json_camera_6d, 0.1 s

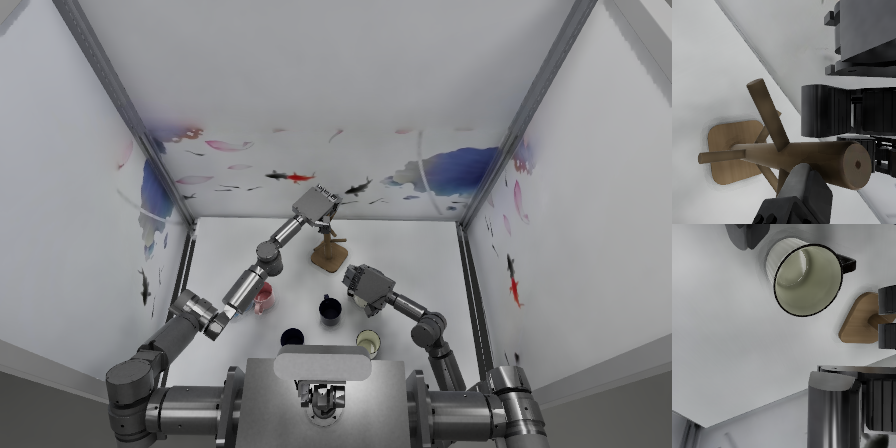R 118 222 1343, 22 21 95, 50 81 -29, 102, tips -59 -38 150, -92 -154 147, -68 -174 144, -6 -90 64. L -31 -24 1363, 12 53 84, 23 -84 49, 0, tips -56 95 114, -58 119 116, -22 93 83, -11 105 32. Camera 1418, 1 -54 -84
{"right": {"position": [0.118, 0.222, 1.343], "rotation": [0.838, -0.540, -0.070, 0.500, 0.814, -0.295], "gripper": 0.102, "thumb": [-0.059, -0.038, 0.150], "index": [-0.092, -0.154, 0.147], "middle": [-0.068, -0.174, 0.144], "ring": [-0.006, -0.090, 0.064]}, "left": {"position": [-0.031, -0.024, 1.363], "rotation": [-0.965, -0.134, 0.225, 0.232, -0.839, 0.492], "gripper": 0.000, "thumb": [-0.056, 0.095, 0.114], "index": [-0.058, 0.119, 0.116], "middle": [-0.022, 0.093, 0.083], "ring": [-0.011, 0.105, 0.032]}}

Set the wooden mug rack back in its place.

{"right": {"position": [0.118, 0.222, 1.343], "rotation": [0.839, -0.540, -0.070, 0.500, 0.814, -0.294], "gripper": 0.104, "thumb": [-0.059, -0.039, 0.150], "index": [-0.091, -0.153, 0.147], "middle": [-0.068, -0.174, 0.144], "ring": [-0.006, -0.090, 0.065]}, "left": {"position": [-0.030, -0.025, 1.364], "rotation": [-0.979, -0.080, 0.187, 0.165, -0.848, 0.503], "gripper": 0.000, "thumb": [-0.056, 0.095, 0.114], "index": [-0.058, 0.119, 0.116], "middle": [-0.022, 0.093, 0.083], "ring": [-0.011, 0.105, 0.032]}}
